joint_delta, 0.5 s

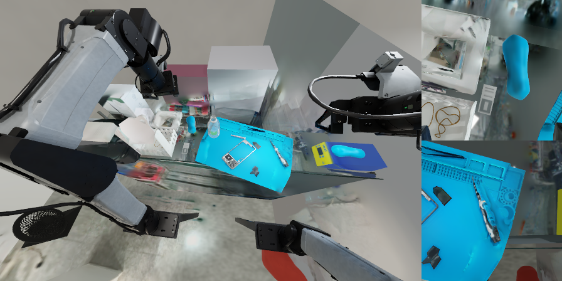R joints -13 76 98 -84 -5 -11, 273 -297 307, 49 -2 -87, -1 -100 2, 98. L joints -7 107 119 -77 -9 -19, 426 220 258, 44 10 -89, 23 -97 1, 73. Camera 58 1 550, 51 8 -86, 9 -100 -4

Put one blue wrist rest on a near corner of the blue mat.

L437538243774454403499
